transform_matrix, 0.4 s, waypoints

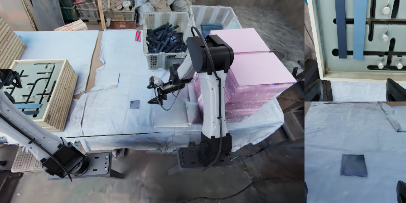R 355 -41 111, 0 86 -50, 100 -1 -1, 97. L 291 531 258, -4 2 -100, 100 0 -4, 70. Camera -74 0 768, 50 -7 -86, -7 -100 4
right matrix: 0.014 1.000 -0.001 0.355 0.504 -0.006 0.864 -0.041 0.864 -0.012 -0.504 0.111; gripper: 0.097
left matrix: -0.002 0.999 -0.042 0.291 1.000 0.002 0.016 0.531 0.016 -0.042 -0.999 0.258; gripper: 0.070

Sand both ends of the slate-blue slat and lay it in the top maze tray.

right matrix: 0.015 1.000 -0.001 0.355 0.505 -0.007 0.863 -0.041 0.863 -0.013 -0.505 0.111; gripper: 0.098
left matrix: 0.012 1.000 -0.009 0.299 0.999 -0.012 0.045 0.530 0.045 -0.009 -0.999 0.276; gripper: 0.071
